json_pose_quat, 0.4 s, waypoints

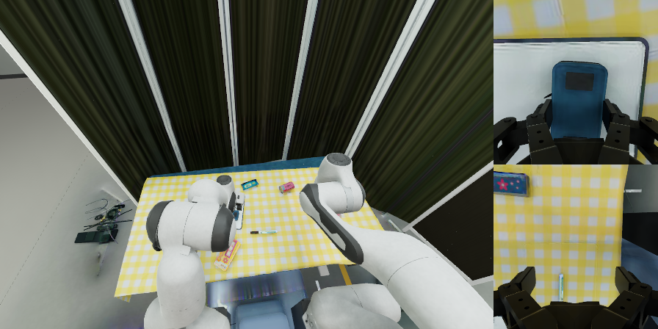R 337 -246 301, 0 -2 -100, -100 -1 0, 85. L 503 136 34, 2 0 -100, -98 17 -2, 50. Camera -47 64 1071, 66 -4 -75, -8 -100 -2
{"right": {"position": [0.337, -0.246, 0.301], "rotation": [0.009, 0.711, -0.703, 0.008], "gripper": 0.085}, "left": {"position": [0.503, 0.136, 0.034], "rotation": [0.007, -0.642, 0.766, -0.004], "gripper": 0.050}}

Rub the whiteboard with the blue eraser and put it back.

{"left": {"position": [0.530, 0.135, 0.011], "rotation": [0.001, -0.643, 0.766, 0.001], "gripper": 0.012}}
